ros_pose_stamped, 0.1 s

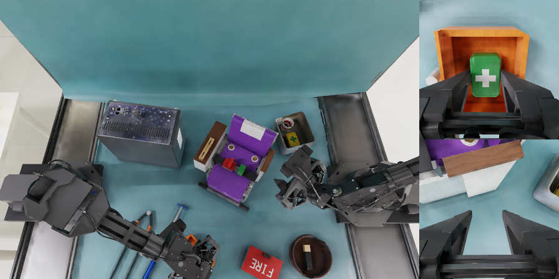R 29 -200 125, 48 36 -80, 70 -70 10, 37. L -193 67 23, 12 12 -98, 70 -71 0, 35. Camera -189 14 860, 42 1 -91, 1 -100 0
right_pose: {position: {x: 0.0288, y: -0.1998, z: 0.1248}, orientation: {x: -0.870, y: -0.377, z: -0.309, w: 0.074}}
right_gripper: {position: 0.0365}
left_pose: {position: {x: -0.1934, y: 0.0667, z: 0.0231}, orientation: {x: -0.921, y: -0.379, z: -0.080, w: 0.034}}
left_gripper: {position: 0.0355}

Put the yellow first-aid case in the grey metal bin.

right_pose: {position: {x: -0.0217, y: -0.1697, z: 0.0809}, orientation: {x: -0.820, y: -0.456, z: -0.326, w: 0.115}}
right_gripper: {position: 0.0357}
left_pose: {position: {x: -0.1942, y: 0.0667, z: 0.0211}, orientation: {x: -0.921, y: -0.380, z: -0.079, w: 0.032}}
left_gripper: {position: 0.0227}
